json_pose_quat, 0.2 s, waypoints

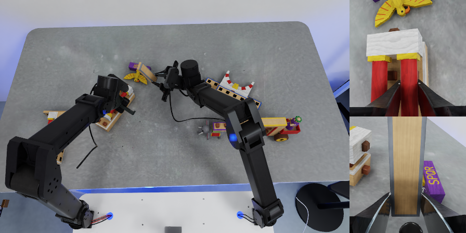R 527 71 67, 37 87 -32, 93 -32 21, 31. L 431 205 69, 55 -7 -83, -50 -82 -27, 18. Camera 5 -8 847, 41 0 -91, -1 -100 0
{"right": {"position": [0.527, 0.071, 0.067], "rotation": [0.268, -0.623, -0.520, -0.519], "gripper": 0.031}, "left": {"position": [0.431, 0.205, 0.069], "rotation": [0.054, -0.911, 0.292, -0.286], "gripper": 0.018}}

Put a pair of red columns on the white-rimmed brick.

{"right": {"gripper": 0.000}, "left": {"position": [0.431, 0.205, 0.064], "rotation": [0.054, -0.910, 0.295, -0.285], "gripper": 0.000}}
